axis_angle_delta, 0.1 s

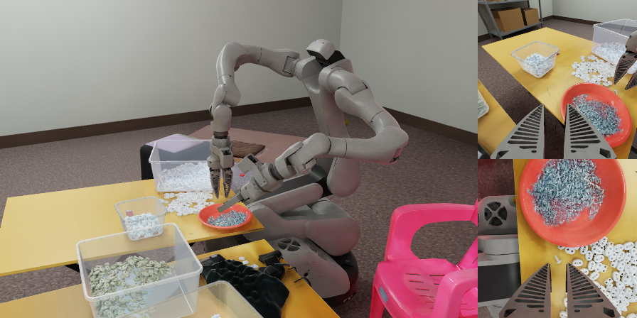R 443 51 48, 0 0 -100, 100 -4 0, 28. L 517 310 125, 52 -56 -65, -73 -68 0, 39. Camera 974 1683 822, -33 -88 -34, -94 35 0

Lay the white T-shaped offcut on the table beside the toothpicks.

right position: -0.1 0.0 -1.2; rotation: -0.34 0.38 0.86 0.2; gripper: 2.9
left position: 0.0 0.0 0.0; gripper: 4.0
